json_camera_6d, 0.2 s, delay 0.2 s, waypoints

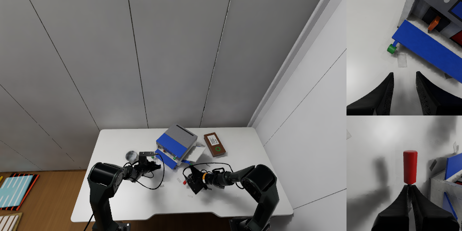R 101 366 940, -53 26 81, -56 -82 -11, 5. L -129 298 980, 30 5 95, 95 -9 -29, 31. Camera 985, 2 -67 -74
{"right": {"position": [0.101, 0.366, 0.940], "rotation": [-0.638, 0.504, -0.582, -0.556, -0.825, -0.105], "gripper": 0.005}, "left": {"position": [-0.129, 0.298, 0.980], "rotation": [-0.070, -0.995, 0.069, 0.953, -0.087, -0.291], "gripper": 0.031}}

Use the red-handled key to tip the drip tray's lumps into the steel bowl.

{"right": {"position": [-0.008, 0.363, 0.925], "rotation": [-0.480, 0.289, -0.828, -0.297, -0.942, -0.156], "gripper": 0.000}, "left": {"position": [-0.092, 0.336, 0.911], "rotation": [-0.359, -0.794, 0.490, 0.600, -0.599, -0.530], "gripper": 0.032}}
